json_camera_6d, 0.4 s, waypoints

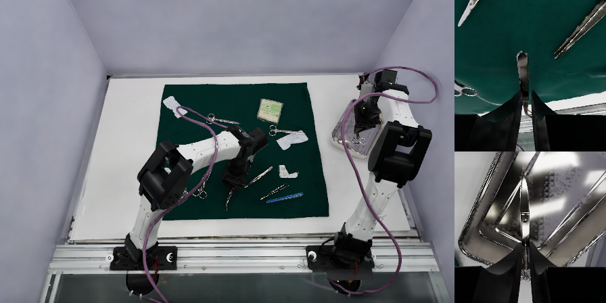R 479 -85 1068, 2 18 98, 100 2 -2, 9. L 19 126 988, 0 51 86, 93 31 -18, 11. Camera 963, 0 -49 -87
{"right": {"position": [0.479, -0.085, 1.068], "rotation": [0.019, -0.983, 0.184, 1.000, 0.015, -0.024], "gripper": 0.009}, "left": {"position": [0.019, 0.126, 0.988], "rotation": [0.357, -0.801, 0.481, 0.934, 0.307, -0.182], "gripper": 0.011}}

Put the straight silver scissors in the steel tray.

{"right": {"position": [0.479, -0.104, 1.063], "rotation": [-0.005, -0.992, 0.123, 1.000, -0.005, -0.003], "gripper": 0.000}, "left": {"position": [0.016, 0.126, 0.984], "rotation": [0.343, -0.810, 0.476, 0.939, 0.300, -0.166], "gripper": 0.000}}
